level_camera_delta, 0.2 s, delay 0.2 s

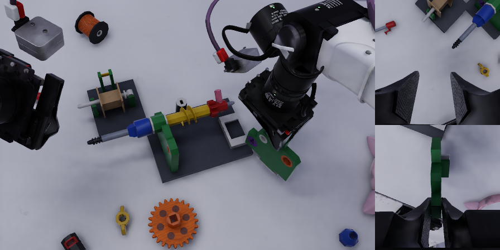R 184 570 282, -4 100 2, 76 2 65, 13. L -194 503 275, 29 77 57, 89 0 -46, 46. Camera 706, 5 88 47, 100 -5 0

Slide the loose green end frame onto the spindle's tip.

R495501548504534502487 L500500500500500500501
